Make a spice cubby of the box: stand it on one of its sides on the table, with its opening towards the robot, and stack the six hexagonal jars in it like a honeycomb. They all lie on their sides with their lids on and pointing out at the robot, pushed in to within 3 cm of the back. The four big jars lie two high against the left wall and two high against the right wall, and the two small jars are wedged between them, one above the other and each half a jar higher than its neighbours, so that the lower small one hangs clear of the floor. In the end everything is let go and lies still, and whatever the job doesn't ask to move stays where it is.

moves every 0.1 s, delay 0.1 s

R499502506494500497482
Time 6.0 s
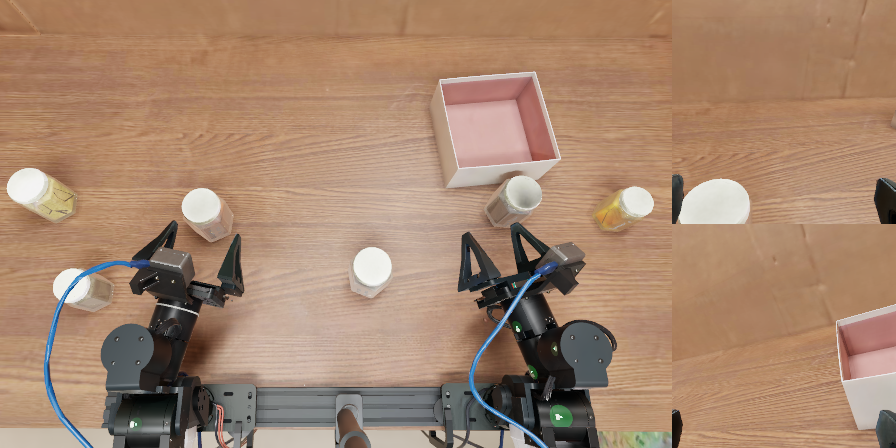C572 R560649298470506595589537526093 L459649299524507597597493477094

R499503512488500495482
R499500520484500492474
R499485524488500490482
R498482529489499489474
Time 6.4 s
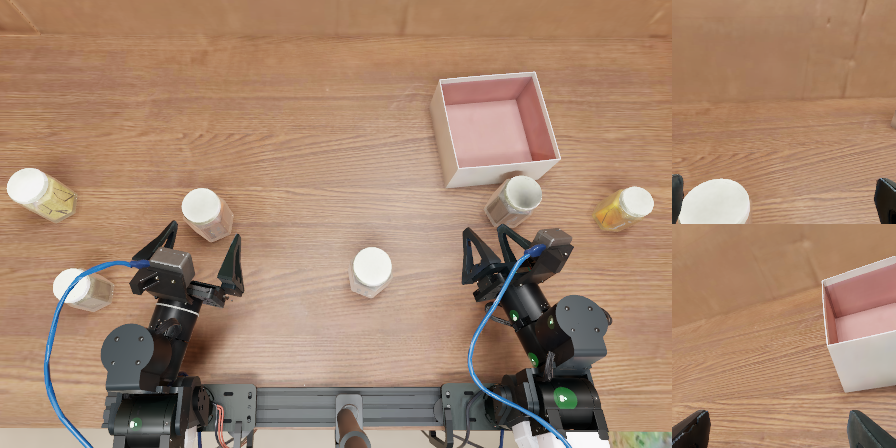C572 R560656302471529591591537517058 L459649299524507597597493477094

R499484533488499489482
R499488536487499488491
R498489538487499488500
R498489541488498488500
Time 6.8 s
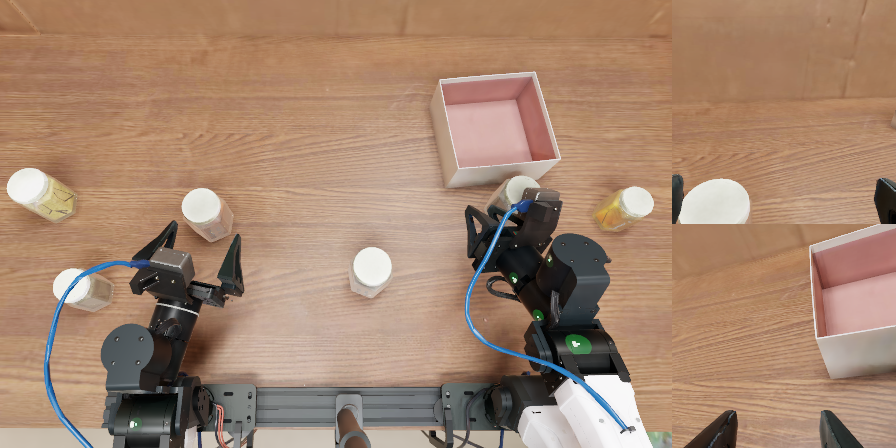C572 R559658312474552581595530511040 L459649299524507597597493477094

R498488544488498488500
R498489545488498488500
R497490545489498488500
R498490547490498489500
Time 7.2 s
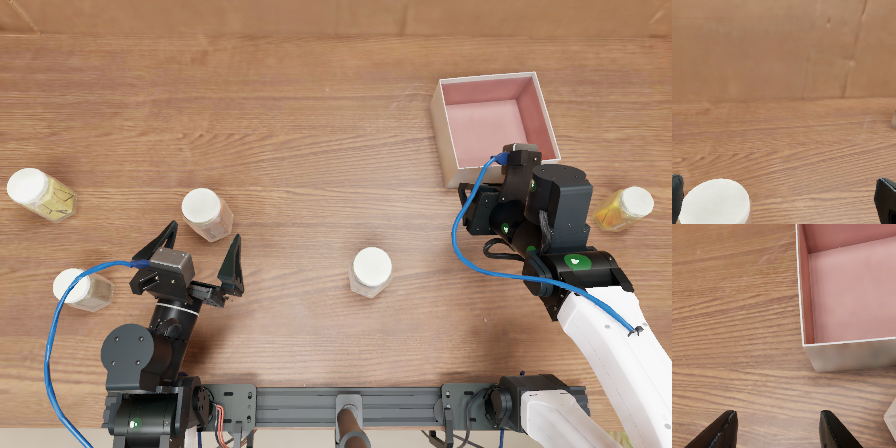C572 R559662323479573565597521508040 L459649299524507597597493477094

R498492547490498489500
R498493547490498489500
R497494547490497489500
R497491536496498492500
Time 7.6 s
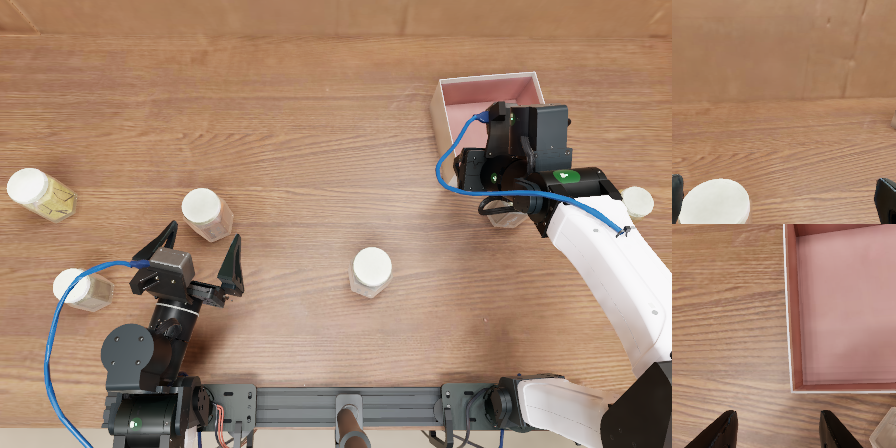C572 R559664335486587548599512506040 L459649299524507597597493477094

R497492534497498493500
R497493530496498493500
R497494534496498493500
R497495526498498495500
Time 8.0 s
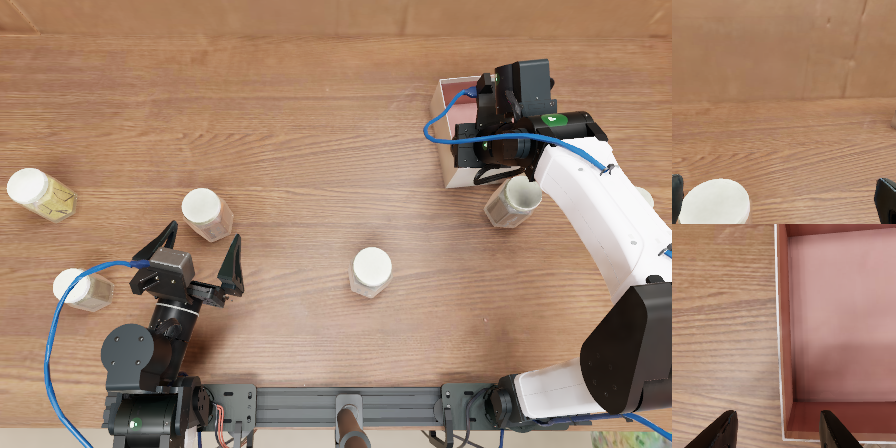C572 R559666342491592539600506507040 L459649299524507597597493477094

R497493523500499496500
R496493521500499496500
R496494521500499496500
R496495520500498496500
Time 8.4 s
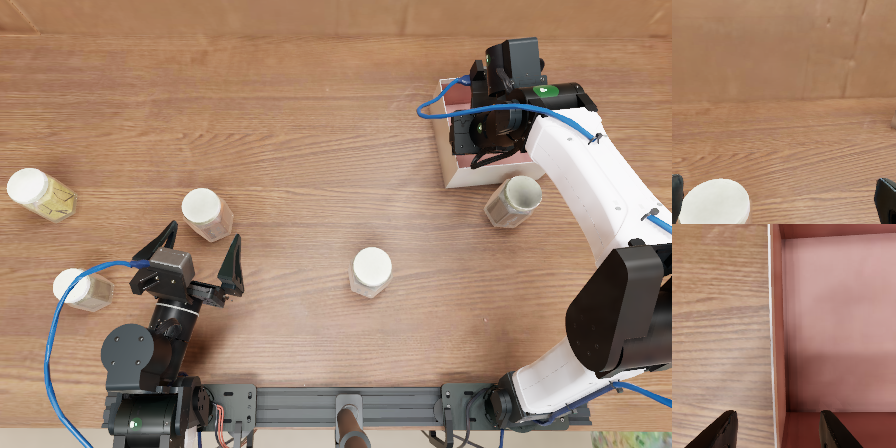C572 R559666346494594534600503508040 L459649299524507597597493477094

R497495519500499497500
R496494519500499497500
R496495519500499497500
R495495517501499498500
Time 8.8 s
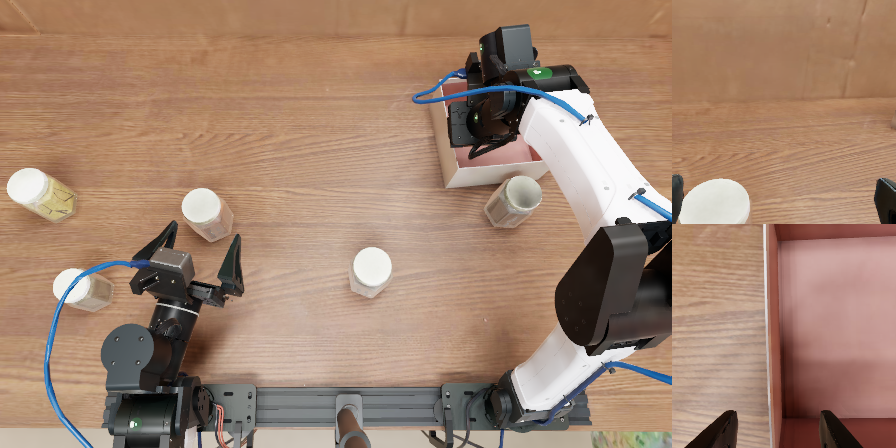C572 R559667349497595530600501508040 L459649299524507597597493477094

R496494514502499498500
R496493511503499499500
R496493510503499499500
R496493510503498499500
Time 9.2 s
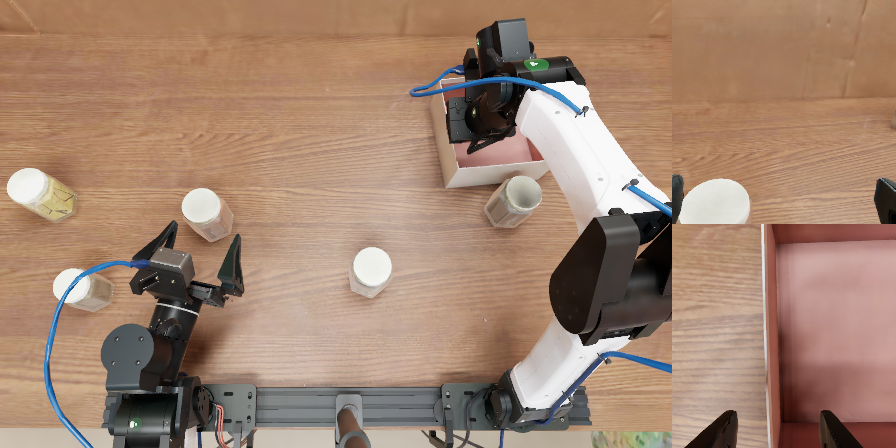C572 R559667350497596529600500508040 L459649299524507597597493477094

R496493510503499499500
R496495507
R498498504
R499500502
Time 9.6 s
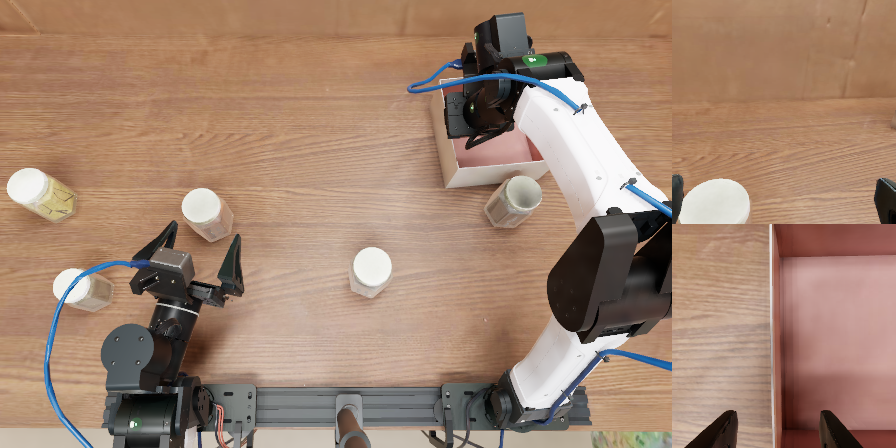C572 R558666352498595531600499509040 L459649299524507597597493477094

hold
hold
hold
R498507504
R496516507501499500500
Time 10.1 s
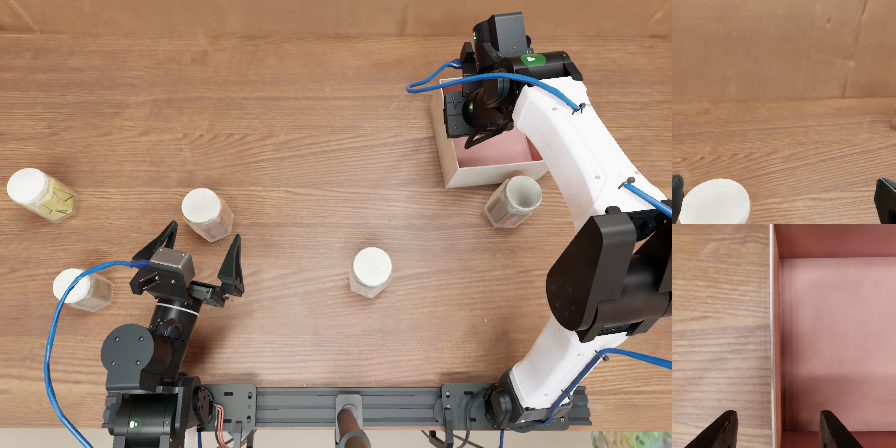C572 R558666352498595532600499509040 L459649299524507597597493477094

R495524509
R496530506
R498535503497499499500
R500537500496500499500
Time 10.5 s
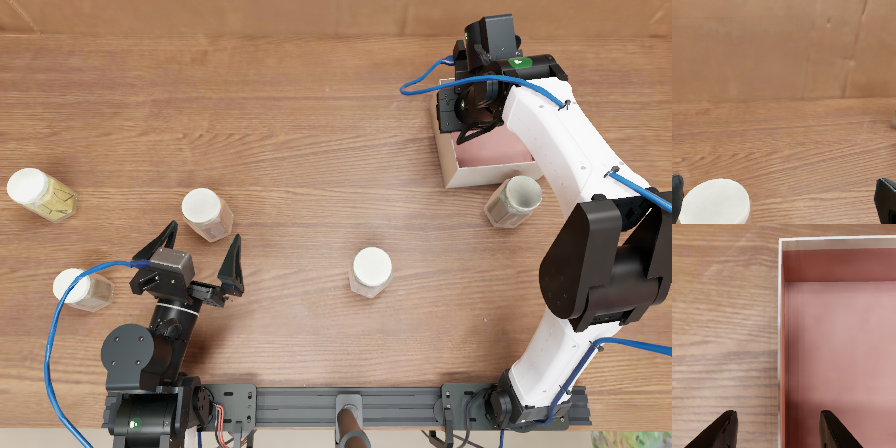C572 R556671359497593536600499510040 L459649299524507597597493477094

R501536497495500499500
R501535495495500499500
R501527493495500500495
R501520490495500500495
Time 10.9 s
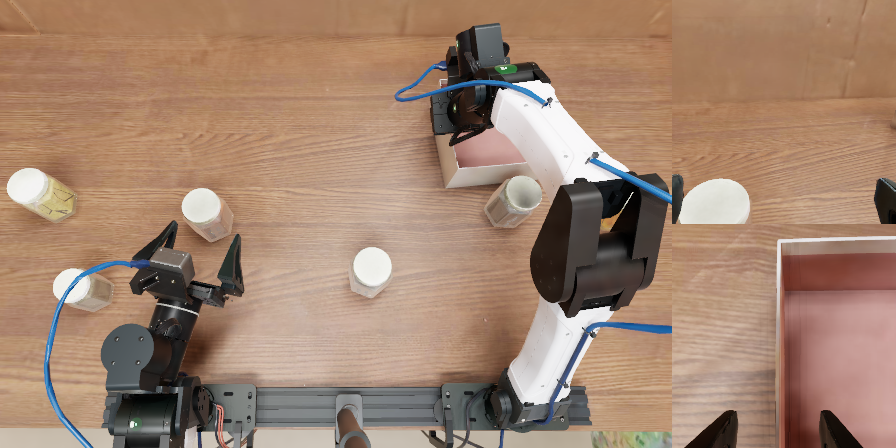C572 R556678361498593536600499510037 L459649299524507597597493477094

R501514490496500500500
R501513490496500500500
R501513490496500500500
R501510491497500500500
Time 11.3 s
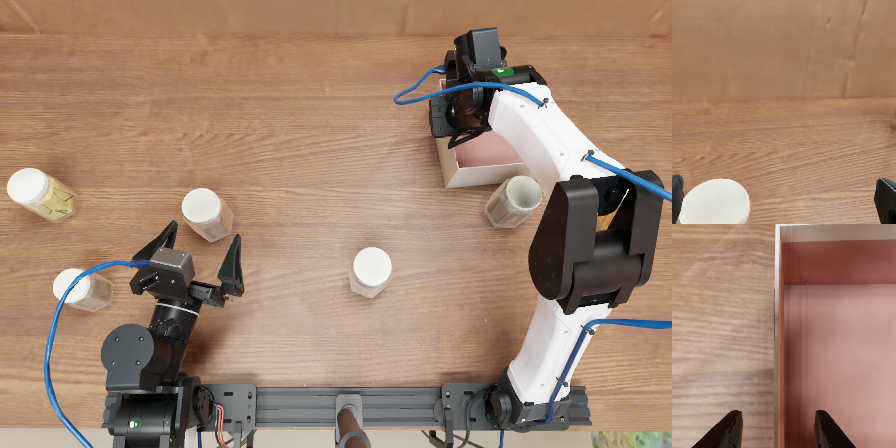C572 R556680360498594534600499510035 L459649299524507597597493477094

R501505495498500500494
R500501497499500500494
R500498499500500500468
R500498499500500500470
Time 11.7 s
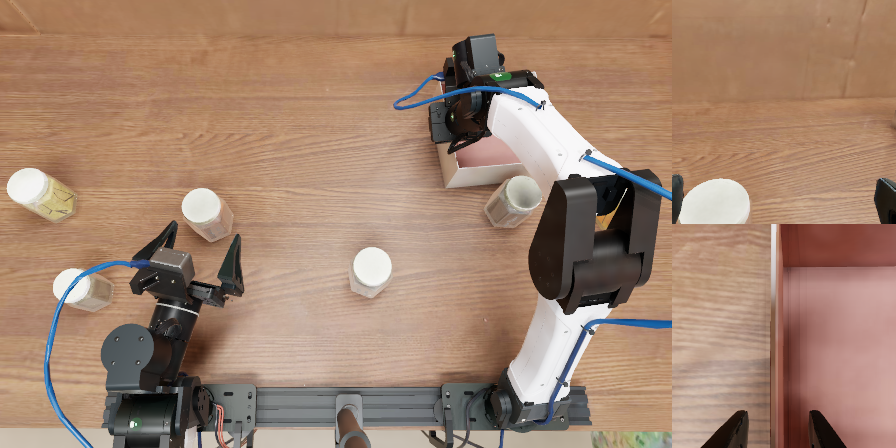C572 R556682358498595532600499510009 L459649299524507597597493477094

R500498499500500500491
R500498499
R499498499
R499498499
R499485500503500502498
R498473502506501503498
R493459505512504506498 L494502503494499505500
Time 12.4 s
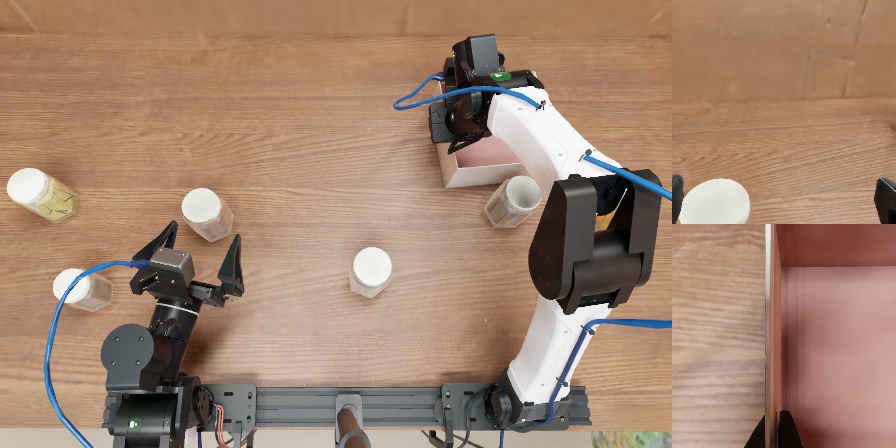C572 R556682358498595532600499510003 L459649299524507597597493477094

R489446510519507509498 L487504506488499511500
R490449511518506508498 L489498505491500511500
R486449511518508510498 L490487506494503514500
R483453511518510512498 L489487508492505516500
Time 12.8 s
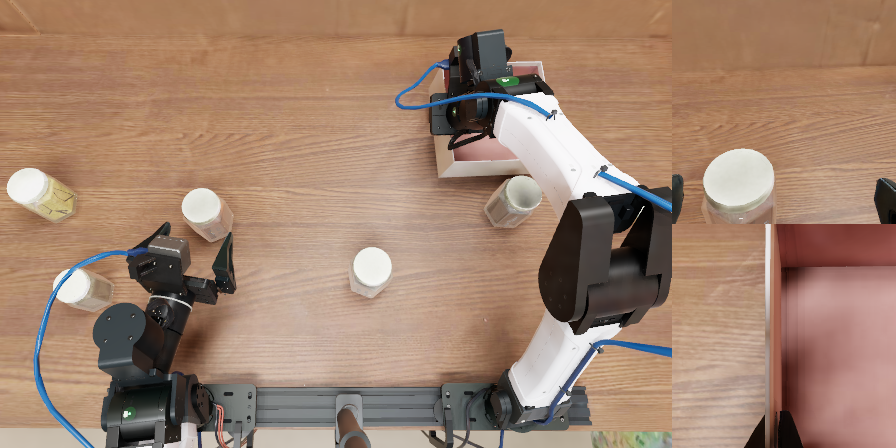C572 R552671361493587549600506504003 L453655302518527595598498482094

R478453511519513514498 L483490511488505519495
R477449511519514516498 L481490513488507520495
R478449511520515517498 L479489514488509521500
R481451511519517517498 L476488515488510521500
